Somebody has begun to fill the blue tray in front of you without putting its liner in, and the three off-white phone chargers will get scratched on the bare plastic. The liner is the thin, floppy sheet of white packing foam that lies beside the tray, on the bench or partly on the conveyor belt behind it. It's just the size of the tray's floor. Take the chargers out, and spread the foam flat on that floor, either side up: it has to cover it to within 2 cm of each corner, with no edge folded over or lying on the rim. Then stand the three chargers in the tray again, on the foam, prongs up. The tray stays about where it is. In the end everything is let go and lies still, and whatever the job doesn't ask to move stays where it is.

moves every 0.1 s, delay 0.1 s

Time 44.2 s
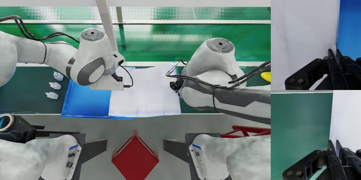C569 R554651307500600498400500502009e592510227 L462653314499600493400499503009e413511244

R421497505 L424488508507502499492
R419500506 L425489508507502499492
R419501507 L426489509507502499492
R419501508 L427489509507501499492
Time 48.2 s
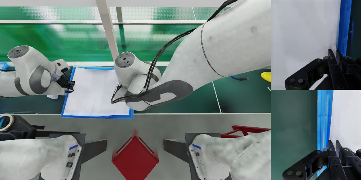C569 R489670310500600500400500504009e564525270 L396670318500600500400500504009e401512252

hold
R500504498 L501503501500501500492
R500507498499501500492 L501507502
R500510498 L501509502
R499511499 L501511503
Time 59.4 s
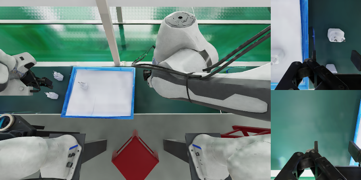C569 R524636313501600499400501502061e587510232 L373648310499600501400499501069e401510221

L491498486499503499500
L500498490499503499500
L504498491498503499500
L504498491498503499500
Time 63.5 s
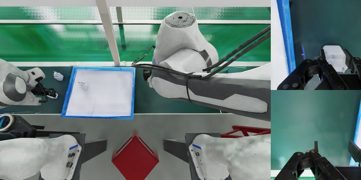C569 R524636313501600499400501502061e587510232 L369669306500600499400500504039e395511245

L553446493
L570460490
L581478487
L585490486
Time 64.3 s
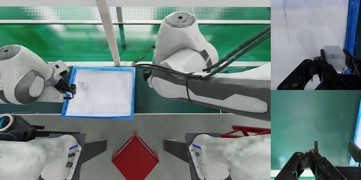C569 R524636313501600499400501502061e587510232 L409657306500600500400500505039e401510224

L515538495
L505535496498497500490
L501526497
L501517500
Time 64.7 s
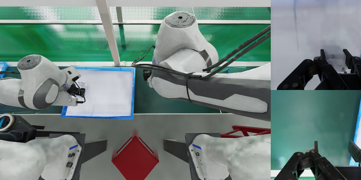C569 R524636313501600499400501502061e587510232 L414667304500600500400500504039e404510237

L502509502
L502503503
L502500502
L501499502
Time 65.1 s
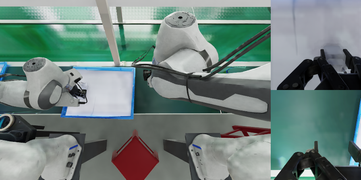C569 R524636313501600499400501502061e587510232 L415670304500600499400500504039e404510243

L501499501
hold
hold
hold
L501500500501500500530
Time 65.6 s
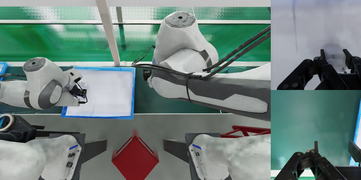C569 R524636313501600499400501502061e587510232 L415670304500600499400500503039e405510243

L501500500501500500530
L501500499500500500530
L500499498500500500522
L500484498500500500514
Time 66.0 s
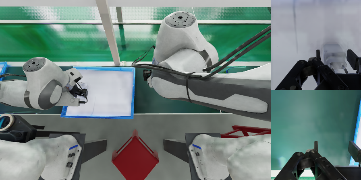C569 R524636313501600499400501502061e587510232 L415669305500600500400500503059e404510242

L499468497500500500505
L495446499
L490427502
L471433516501500501496
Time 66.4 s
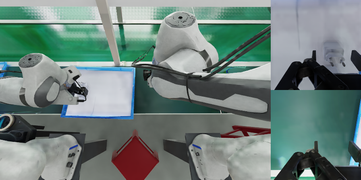C569 R524636313501600499400501502061e587510232 L415663305501600499400501504069e403510234

L452446527
L434469536
L427487541
L425499545496501502500
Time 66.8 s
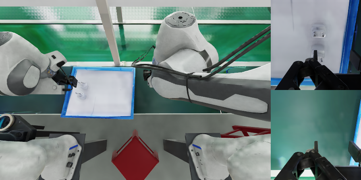C569 R524636313501600499400501502061e587510232 L405647314501600503400501502064e400511219

L425505547495502502500
L425508549495502502500
L425509550495503503500
L433508544495503503500
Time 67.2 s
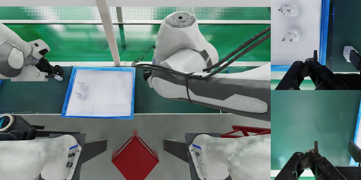C569 R524636313501600499400501502061e587510232 L387646328502600504400502501064e399510232

L442508538495503502500
L460506523495502502500
L474505511496502501500
L485502502496502500500
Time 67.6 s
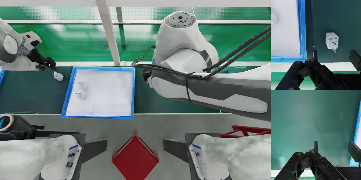C569 R524636313501600499400501502061e587510232 L373648339500600503400500502064e397511246

L489500497497502500500
L490499496497501499500
L490498495497501499500
L490499496
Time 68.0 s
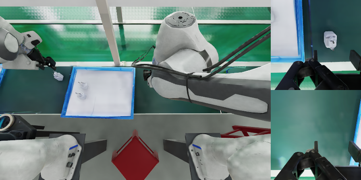C569 R524636313501600499400501502061e587510232 L372648340499600501400499502064e397511249

L493499497
L497500499
hold
hold
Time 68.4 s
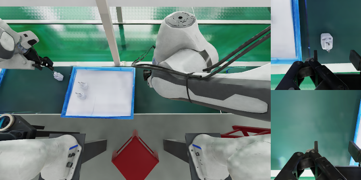C569 R524636313501600499400501502061e587510232 L369648339500600500400500503064e396511249

hold
hold
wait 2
L501514501
L501528501500502500500
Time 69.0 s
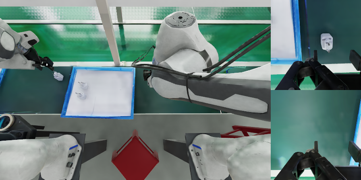C569 R524636313501600499400501502061e587510232 L369648339500600499400500503064e396512250

L500545502
L500558503
L500556503
L500550502501502502500
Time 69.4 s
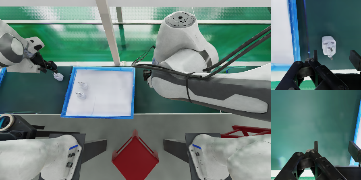C569 R524636313501600499400501502061e587510232 L370659339501600498400501504064e396514258

L499536502
L499524503
L498514505503500501500
L498509505503500501500
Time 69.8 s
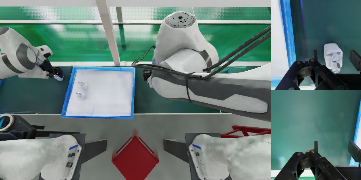C569 R524636313501600499400501502061e587510232 L370671339500600497400501505064e395518268

L498505504503500501500
L498503504
L498502503503500501460
L498502503503500501460
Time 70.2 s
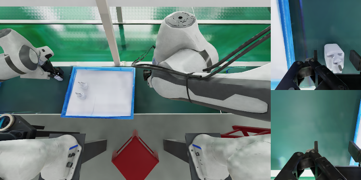C569 R524636313501600499400501502061e587510232 L370672339500600497400501505063e395519270

L498501503502500501460
L498501502502500501460
L498501501502500501460
L499501500501500500466
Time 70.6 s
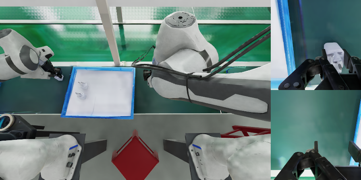C569 R524636313501600499400501502061e587510232 L370672340500600499400500505032e395519270

L499501500501500500470
L499501500501500500470
L500484499501500501470
L500467499
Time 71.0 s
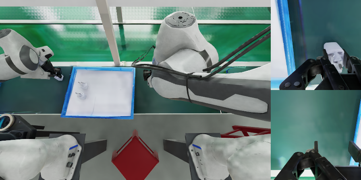C569 R524636313501600499400501502061e587510232 L370672340500600499400500505030e395519269

L516451498
L532438495
L556448492
L573463488
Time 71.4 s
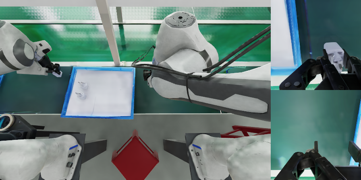C569 R524636313501600499400501502061e587510232 L374662343500600501400500506030e397516263

L583480485499498500490
L584491484498497501490
L579504485498497501490
L573512488498497502490
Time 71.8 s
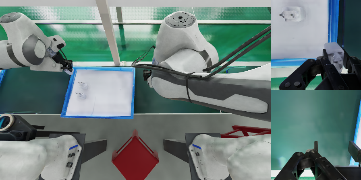C569 R524636313501600499400501502061e587510232 L399656342501600501400501506030e401513255

L551524490499497502490
L532535494500497502490
L512536496500497502490
L502533497500498502490
